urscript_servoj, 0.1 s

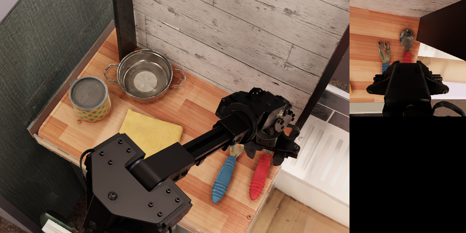R joints -15 23 11 -7 53 -22, 344 -116 53, 3 -12 -99, 18 -98 13, 31. Camera 26 -142 835, 35 21 -91, 53 -85 0
servoj([-0.2545, 0.3962, 0.1882, -0.1289, 0.9335, -0.3766])
rq_move(99)

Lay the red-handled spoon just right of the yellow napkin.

servoj([-0.2423, 0.4245, 0.1723, -0.1530, 0.9184, -0.3644])
rq_move(95)
